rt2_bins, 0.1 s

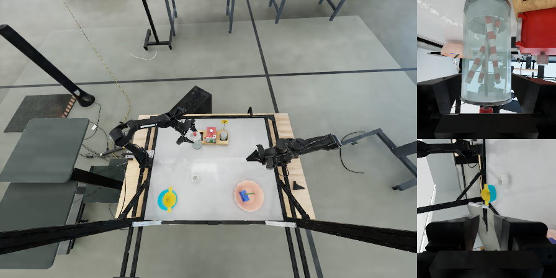R -47 -202 220, -19 92 -33, -2 -34 -94, 19. L 119 106 156, -41 -79 -46, 90 -43 -8, 67. Camera -295 0 1026, 42 2 -91, 0 -100 -3

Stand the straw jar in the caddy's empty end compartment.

0 128 128 128 128 128 128 190 153 127 123 128 123 144 170
